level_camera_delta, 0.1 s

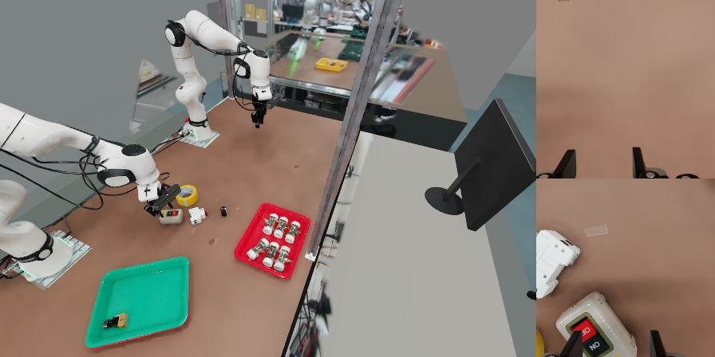R -442 829 630, 1 100 3, -51 3 -86, 54. L -37 661 1089, -1 100 0, -43 0 -90, 46. Camera 968, 1 70 71, 100 -2 0

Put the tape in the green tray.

R520500544497511501499 L500500500500500500501
